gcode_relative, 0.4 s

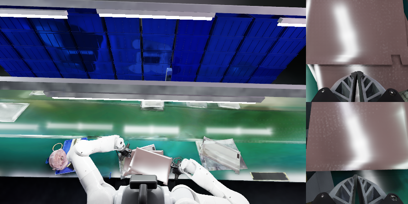R 246 -224 50, 11 36 -93, 95 -30 0, 0. L 364 160 52, -11 -36 -93, -96 29 0, 0. Camera -70 -26 1259, 68 -1 -73, 1 -100 3

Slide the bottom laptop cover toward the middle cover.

T1 G91 G1 X0.0 Y0.7 Z-0.2
T2 G91 G1 X-0.1 Y-0.8 Z0.3 A0.0 B-0.1 C-0.1 S0.0
